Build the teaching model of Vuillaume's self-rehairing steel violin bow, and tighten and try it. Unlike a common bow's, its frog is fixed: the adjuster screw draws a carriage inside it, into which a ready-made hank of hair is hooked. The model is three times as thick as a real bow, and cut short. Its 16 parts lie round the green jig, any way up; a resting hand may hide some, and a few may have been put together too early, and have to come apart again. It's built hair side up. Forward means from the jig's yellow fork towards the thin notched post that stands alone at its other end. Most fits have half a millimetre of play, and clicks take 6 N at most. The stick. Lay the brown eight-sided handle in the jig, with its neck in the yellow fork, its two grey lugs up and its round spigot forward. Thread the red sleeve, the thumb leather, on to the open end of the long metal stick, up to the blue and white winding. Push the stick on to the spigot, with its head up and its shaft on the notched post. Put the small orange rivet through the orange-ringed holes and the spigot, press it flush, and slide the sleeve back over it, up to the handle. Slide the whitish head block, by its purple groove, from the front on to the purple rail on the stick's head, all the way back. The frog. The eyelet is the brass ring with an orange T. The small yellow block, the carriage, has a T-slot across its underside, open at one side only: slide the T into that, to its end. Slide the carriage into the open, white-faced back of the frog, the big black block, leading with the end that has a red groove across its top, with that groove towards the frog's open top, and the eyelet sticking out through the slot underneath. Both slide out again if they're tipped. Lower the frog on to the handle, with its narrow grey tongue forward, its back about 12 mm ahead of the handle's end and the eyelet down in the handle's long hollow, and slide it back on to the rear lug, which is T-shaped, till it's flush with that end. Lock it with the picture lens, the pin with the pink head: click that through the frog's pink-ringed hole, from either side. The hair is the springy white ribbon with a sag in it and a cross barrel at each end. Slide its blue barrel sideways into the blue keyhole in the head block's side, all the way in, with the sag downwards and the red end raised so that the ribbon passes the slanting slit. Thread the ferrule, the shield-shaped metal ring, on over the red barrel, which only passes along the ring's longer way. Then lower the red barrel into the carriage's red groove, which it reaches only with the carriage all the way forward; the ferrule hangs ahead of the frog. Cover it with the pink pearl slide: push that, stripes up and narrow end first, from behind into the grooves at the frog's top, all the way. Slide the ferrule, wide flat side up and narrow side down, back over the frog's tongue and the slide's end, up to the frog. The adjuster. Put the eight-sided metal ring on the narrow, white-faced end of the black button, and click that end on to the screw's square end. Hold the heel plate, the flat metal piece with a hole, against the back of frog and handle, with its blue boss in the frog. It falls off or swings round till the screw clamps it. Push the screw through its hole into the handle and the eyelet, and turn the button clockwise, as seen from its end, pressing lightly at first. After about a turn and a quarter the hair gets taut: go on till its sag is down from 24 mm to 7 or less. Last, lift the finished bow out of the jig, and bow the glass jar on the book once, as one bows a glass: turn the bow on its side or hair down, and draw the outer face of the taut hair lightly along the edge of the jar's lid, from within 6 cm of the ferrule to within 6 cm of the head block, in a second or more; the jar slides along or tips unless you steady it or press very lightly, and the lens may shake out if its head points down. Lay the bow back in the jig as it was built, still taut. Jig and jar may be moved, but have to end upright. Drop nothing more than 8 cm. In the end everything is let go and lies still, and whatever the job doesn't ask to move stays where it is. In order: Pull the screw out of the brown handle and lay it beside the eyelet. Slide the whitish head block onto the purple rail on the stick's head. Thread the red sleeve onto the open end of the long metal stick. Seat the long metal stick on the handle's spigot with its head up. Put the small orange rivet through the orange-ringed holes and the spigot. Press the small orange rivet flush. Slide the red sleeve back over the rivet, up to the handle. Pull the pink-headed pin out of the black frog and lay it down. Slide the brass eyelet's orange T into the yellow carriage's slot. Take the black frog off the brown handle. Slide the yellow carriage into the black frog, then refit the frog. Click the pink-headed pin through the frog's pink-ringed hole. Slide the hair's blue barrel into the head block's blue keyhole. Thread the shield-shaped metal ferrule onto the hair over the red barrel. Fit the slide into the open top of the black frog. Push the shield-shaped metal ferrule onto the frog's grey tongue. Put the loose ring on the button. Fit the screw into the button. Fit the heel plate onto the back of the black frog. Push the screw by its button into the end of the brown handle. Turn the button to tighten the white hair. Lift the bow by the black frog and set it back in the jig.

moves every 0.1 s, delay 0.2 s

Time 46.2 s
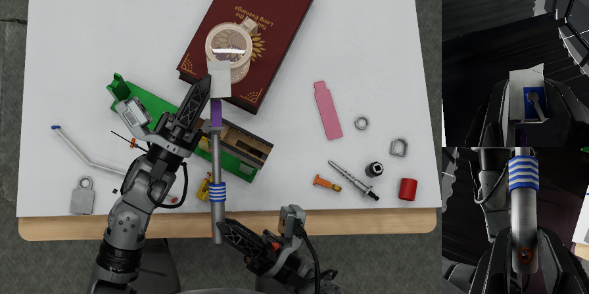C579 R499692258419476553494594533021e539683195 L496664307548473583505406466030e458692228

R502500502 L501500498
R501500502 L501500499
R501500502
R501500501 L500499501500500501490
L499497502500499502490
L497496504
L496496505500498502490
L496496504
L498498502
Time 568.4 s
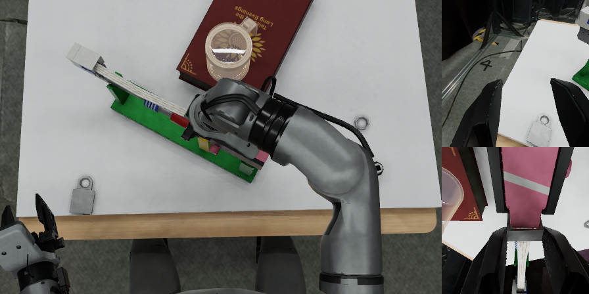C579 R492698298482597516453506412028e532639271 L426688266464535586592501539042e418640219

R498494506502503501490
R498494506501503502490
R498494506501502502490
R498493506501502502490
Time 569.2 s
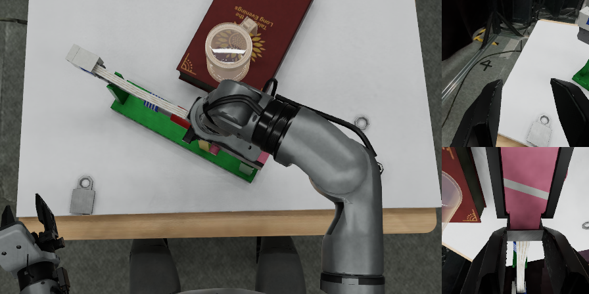C579 R493698298482597516453506412028e532639271 L426688266464535586592501539042e418640219

R498494507502502502490
R498494507502503502490
R498494507502503502490
R498494507502502502490
R498494506501502502490
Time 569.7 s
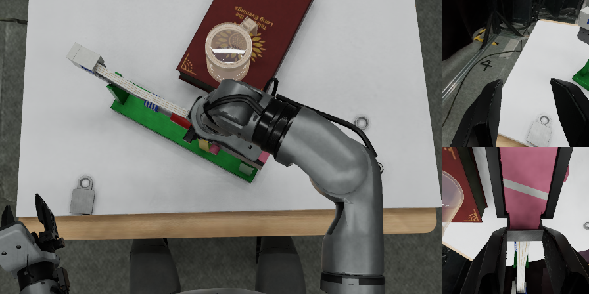C579 R493698298483597516453506412028e532639271 L426688266464535586592501539042e418640219

R498494506501502502490
R498494506502502502490
R498494506502502502490
R498494507502502502490
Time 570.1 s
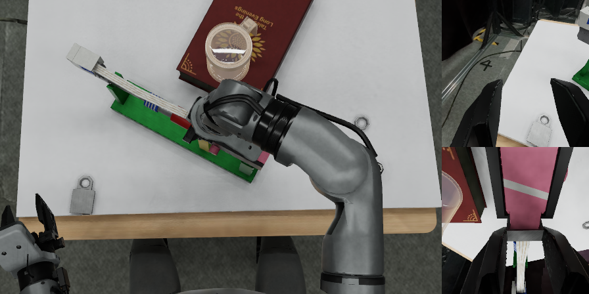C579 R492698298482597516453505412028e532639271 L426688266464535586592501539042e418640219

R498494507502502502490
R498494507502502502490
R498494506501502502490
R498494507502503502490
R498494507502502502490
R498494506502502502490
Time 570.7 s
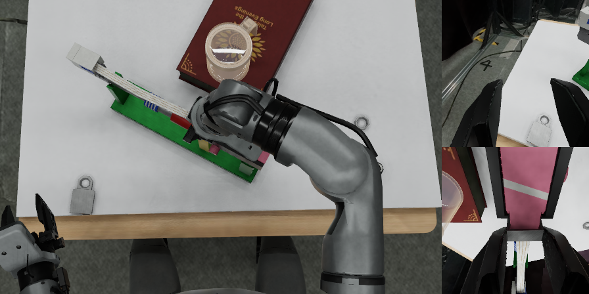C579 R492698298482597515453505412028e532639271 L426688266464535586592501539042e418640219

R498494506502502502490
R498494507502502502490
R498494507501502502490
R501494506501503502490
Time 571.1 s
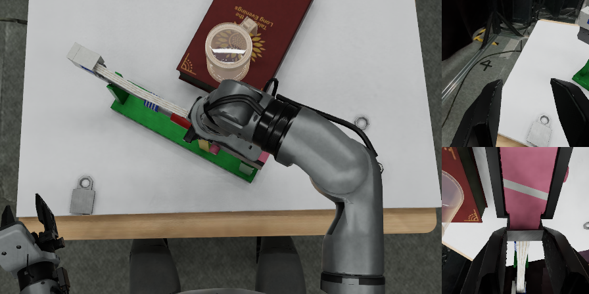C579 R493698298483597516453506412028e533639271 L426688266464535586592501539042e418640219

R503495504501503501490
R504495503
R505495502
R508496502
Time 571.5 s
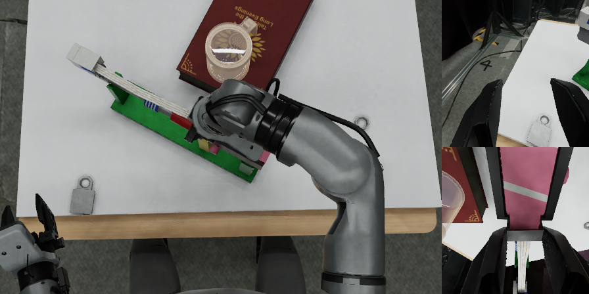C579 R493698298482597516452506412028e534640271 L426688266464535586592501539042e418640219

R506496502
R503495504
R502496505
R502496505
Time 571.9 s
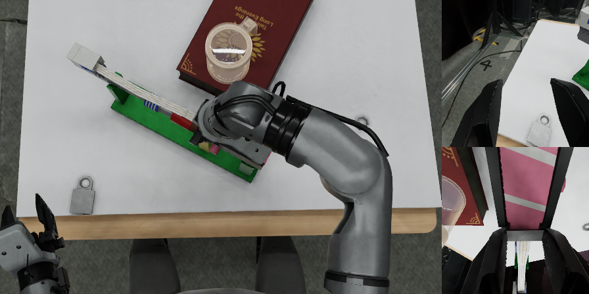C579 R495698297482597516452506412028e536640271 L426688266464535586592501539042e418640219

R502496505
R502496505
R502496505
R502496505
R502496505
R502496504
R501497504
R501497504
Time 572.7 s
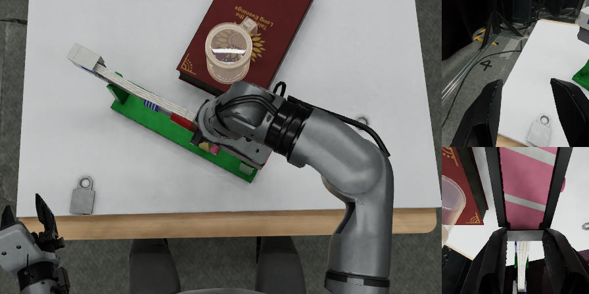C579 R495698297481597516452506412028e536640271 L426688266464535586592501539042e418640219

R503499502500501499490
R505501501499501498490
R505502500
R505502500
R505502500
R505502501
R505501501
R505502501
R505502500
R505502500
R505502500
R505501501
R503500502500502499490
R501498503501502500490
R500497503
R500498503500501500514
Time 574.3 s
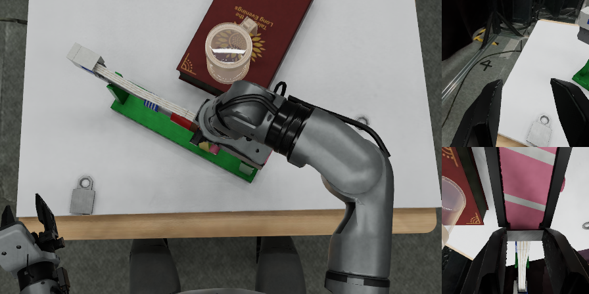C579 R495698297481597516451505413028e536640271 L426688266464535586592501539042e418640219

R501498503500501500514
R501497503501501500511
R499497503
R499498503
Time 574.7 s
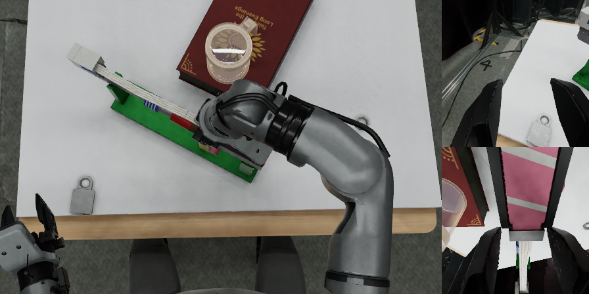C579 R495698297482597516450505413041e536640271 L426688266464535586592501539042e418640219

R499498503
R499498502
R499498502
R499498503
R499498503
R499498503
R499498502
R499498502
R499498502
R499498503
R499498503
R499498502
R499498502
R499498502
R499498503
R499498502
R499498502
R499498502
R499498503
R499498503
R499498503
R499498502
R498498502
R499498502
R499498503
R499498502
R499498503
R493494505
R488490508
R484486512
R485486514
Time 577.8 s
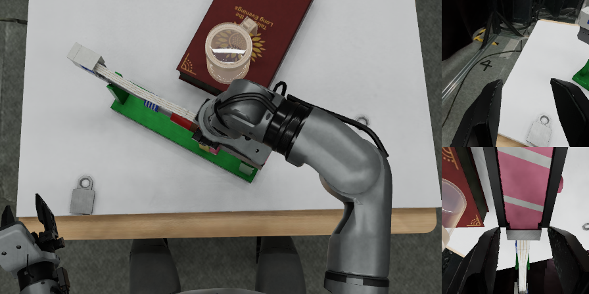C579 R494697297482597515451504413041e535639271 L426688266464535586592501539042e418640219

R498485513503509501500
R510484512504517501500
R516484507504521503500
R515486503503520504500
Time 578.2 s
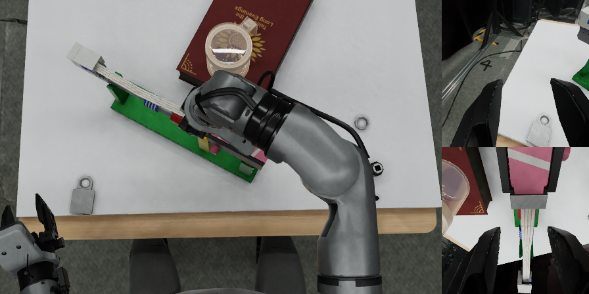C579 R492693301484597519446507416041e530637270 L426688266464535586592501539042e418640219

R517489501503520504500
R517490501504521505500
R520494500504521505500
R521496500504521504500
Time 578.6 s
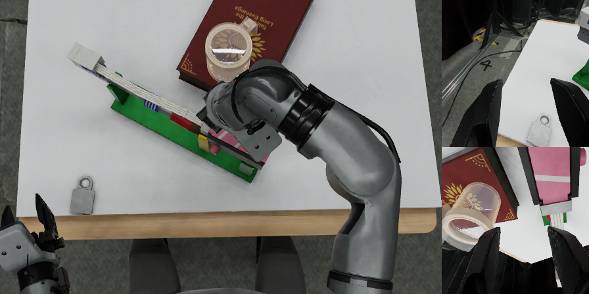C579 R502690302490596528424510436041e541638270 L426688266464535586592501539042e418640219

R523499500504521504500
R525501500504521504500
R528505500504521504500
R528506501505521504500
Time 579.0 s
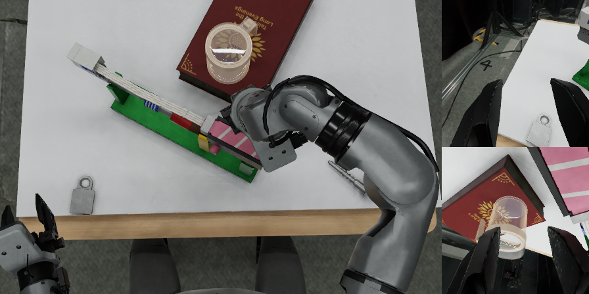C579 R513690302496594534410511459041e552640267 L426688266464535586592501539042e418640219

R529508502505521504500
R530509503506521504500
R531511505506521503500
R532512506507521503500
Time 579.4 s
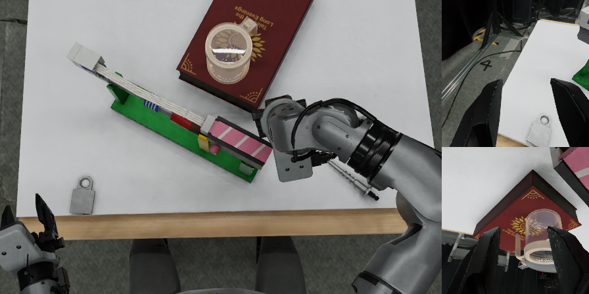C579 R525695300503593536402509483041e561643261 L426688266464535586592501539042e418640219

R520507506506514503500
R520508506506514503500
R523512507506516503500
R522511506505514502500
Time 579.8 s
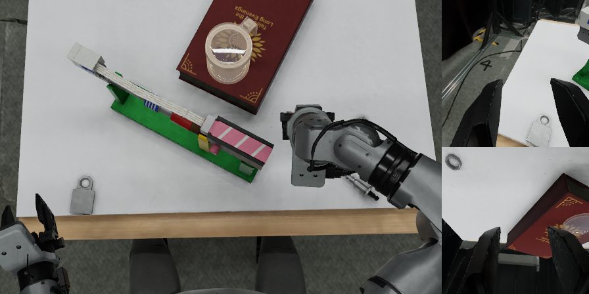C579 R534700300509592539400508503041e566646257 L426688266464535586592501539042e418640219

R521512507505514502500
R526517507505516502500
R525515506505515501500
R527516508506515501500
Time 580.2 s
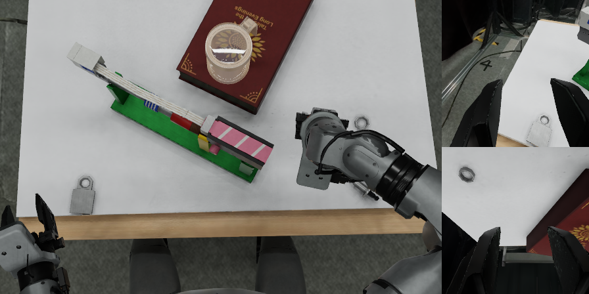C579 R541706300513591539402506518041e568648254 L426688266464535586592501539042e418640219

R528520508506516501500
R526519507505515501500
R524520508505515501500
R524522508505515501500
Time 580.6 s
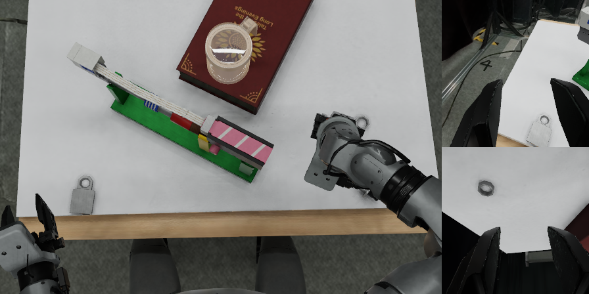C579 R550713300519590539407504536041e570652252 L426688266464535586592501539042e418640219

R525522507504515500500
R518512506504510499500
R515510506503508499500
R513511505503507500500
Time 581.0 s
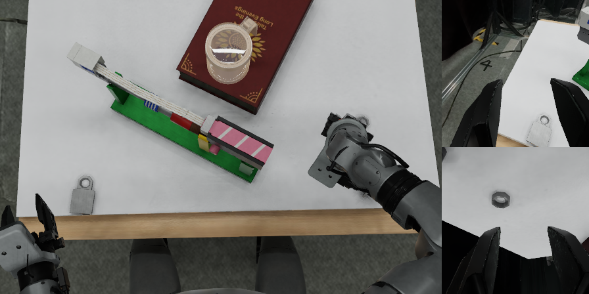C579 R558722302525589538415501552041e569657251 L426688266464535586592501539042e418640219

R514512505503507500500
R513510504503507500500
R510508503502506499500
R509507503502505499500
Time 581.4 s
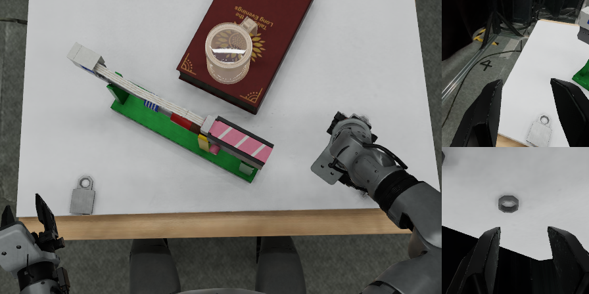C579 R560726303526588538418499557041e567660251 L426688266464535586592501539042e418640219

R509506503502504499500
R510506502502505500500
R509507502501505500500
R507505502501504499500
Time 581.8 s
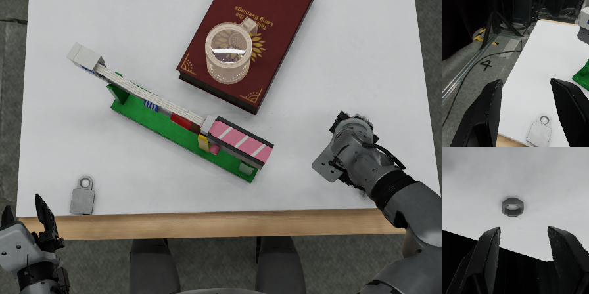C579 R562728303528588538420499560041e566662252 L426688266464535586592501539042e418640219

R505502502
R504500501
R504500501
R503500501
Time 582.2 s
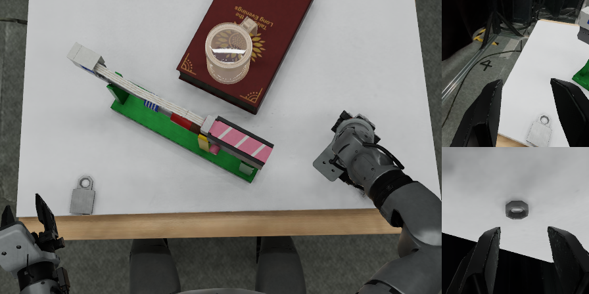C579 R563729303529588538422499563041e565663252 L426688266464535586592501539042e418640219

R503500501
R503500501
R503500501
R503500501
R503500501
R503500500
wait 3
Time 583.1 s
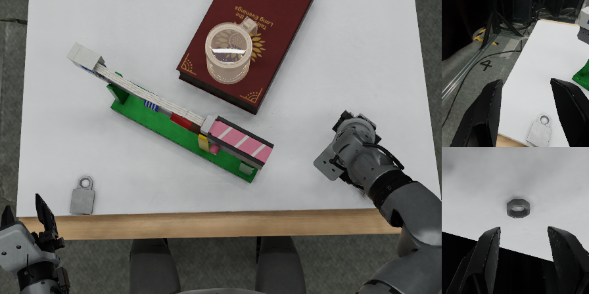C579 R564729303530588538423499564041e565663252 L426688266464535586592501539042e418640219

hold
R503505503
R506511506
R508514507
R507511507
R506508506
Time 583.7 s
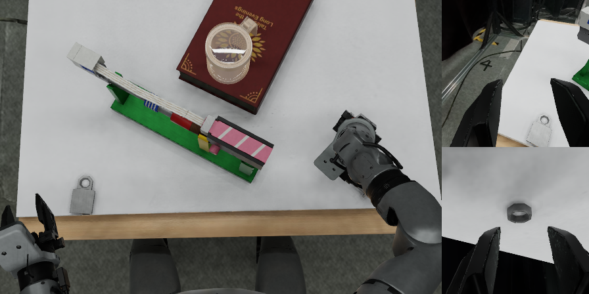C579 R565733304530588537423499564041e563665253 L426688266464535586592501539042e418640219

R505506505
R504506506
R503505506
R504504505
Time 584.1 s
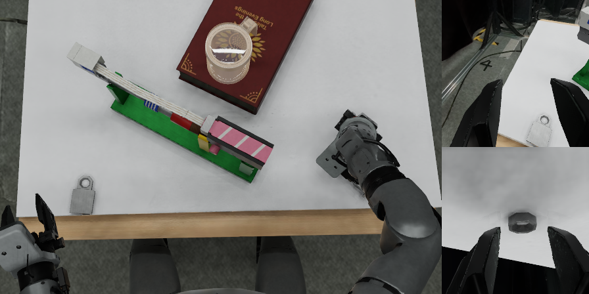C579 R566736306530588537423498564041e560667254 L426688266464535586592501539042e418640219

R504503504
R503503504
R501501503
R501500503
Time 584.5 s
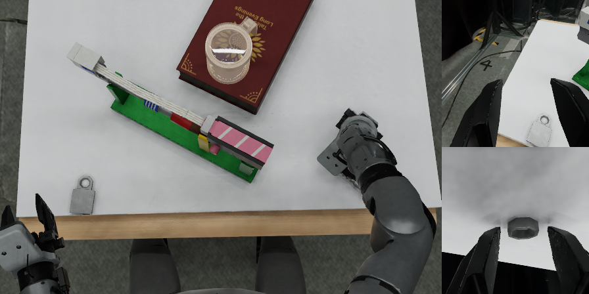C579 R567738307530588538424498564041e558668255 L426688266464535586592501539042e418640219

R500499503500499499460
R501498502500499499460
R499498502500499500474
R499498502500498500475
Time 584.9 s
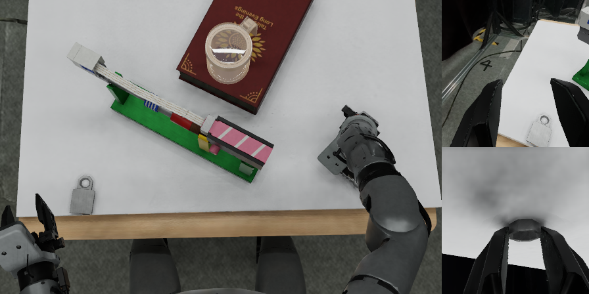C579 R568739307530588537424498565026e557669255 L426688266464535586592501539042e418640219

R499499502500499499475
R499498502500499499475
R500498502
R499498502
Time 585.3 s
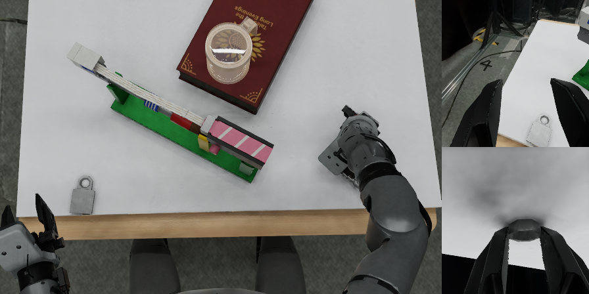C579 R568739307530588537424498565025e557669255 L426688266464535586592501539042e418640219

R500498502
R500498502
R500498502
R500498502
R500498502
R500498502
R500498502
R500498502
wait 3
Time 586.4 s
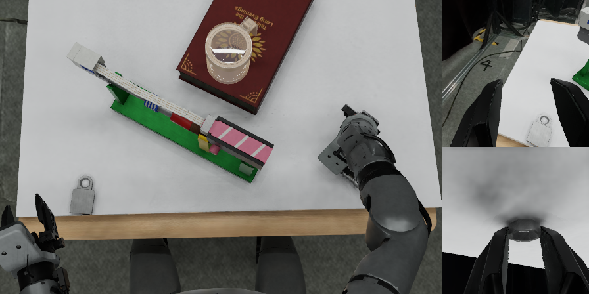C579 R568738308530587538423499564025e558668255 L426688266464535586592501539042e418640219

hold
R500488500
R500475500
R499470492501506501490
R495472485501513503490
R494478477501518504490
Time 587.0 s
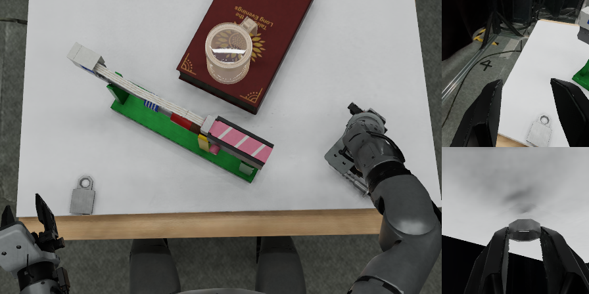C579 R571731307534587537424502565025e562664254 L426688266464535586592501539042e418640219

R496481474501519504490
R498486473501519503490
R499489474502519503490
R498494483502513503490
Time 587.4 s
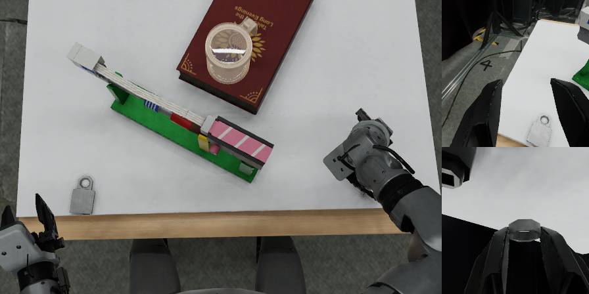C579 R571725299539587530437502578025e568661249 L426688266464535586592501539042e418640219

R499497485502512502490
R501500485501512502490
R502501483501513502490
R501500490501509502490
